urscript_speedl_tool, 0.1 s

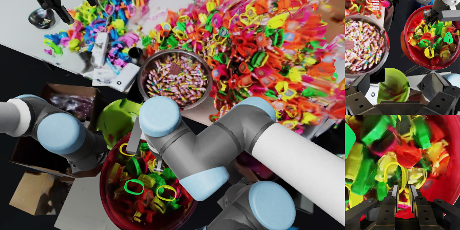R -25 603 151, -1 100 0, 21 0 98, 17. L -217 316 428, 38 88 -30, -36 -16 -92, 85. Camera 766, 0 90 43, 100 0 0

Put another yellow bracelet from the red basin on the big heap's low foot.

speedl(in_tool([0.020, -0.001, 0.052, -0.01, 0.01, 0.04]), a=5) # right
rq_move(205) # right
speedl(in_tool([0.000, 0.000, 0.000, 0.00, 0.00, 0.00]), a=5) # left
rq_move(0) # left
